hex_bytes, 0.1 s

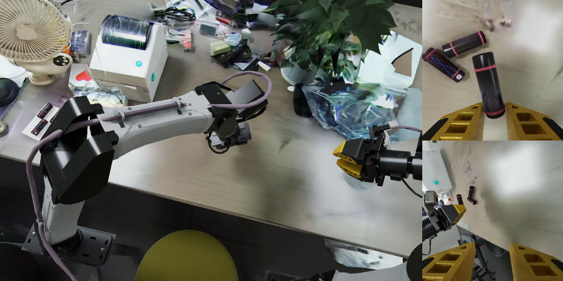R 353 548 226, -66 66 37, 55 75 -36, 33. L 102 621 299, 28 94 18, 94 -31 15, 18. Camera 698, 6 90 43, 100 -7 0

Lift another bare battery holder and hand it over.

7B17C085B8737F07F5A317E88037BD7417A481BF17
